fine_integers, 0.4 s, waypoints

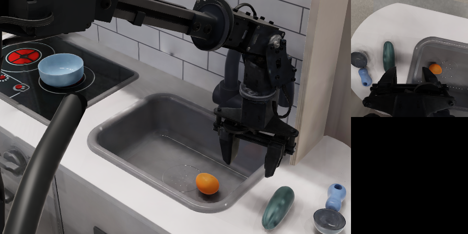R 308 -71 116, -1 -1 -100, -22 98 0, 45. Camera -147 -350 548, 62 54 -58, 66 -75 0
30841,-7099,11563,3399,-31125,92,4533

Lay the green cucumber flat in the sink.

30340,-11506,10547,3329,-31134,-93,4562
